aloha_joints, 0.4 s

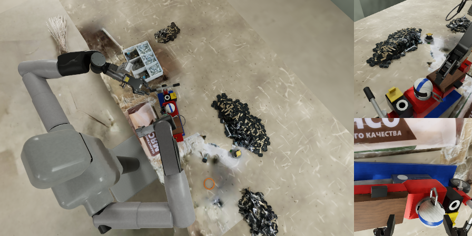R joints 100 32 -82 -97 4 -12 79, 431 12 176, 24 32 -92, 15 92 36, 70. L joints -95 89 87 -122 -81 36 -27, 419 173 207, 50 -68 -53, -81 -59 0, 25. Camera 336 -203 1046, 15 20 -97, 83 -56 1
[-1.664, 1.553, 1.514, -2.130, -1.413, 0.631, -0.476, 0.36, 1.748, 0.556, -1.437, -1.697, 0.067, -0.209, 1.377, 1.00]

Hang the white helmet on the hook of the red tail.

[-1.664, 1.553, 1.514, -2.130, -1.413, 0.631, -0.476, 0.37, 1.962, 0.334, -1.636, -1.690, -0.086, -0.286, 1.381, 1.00]
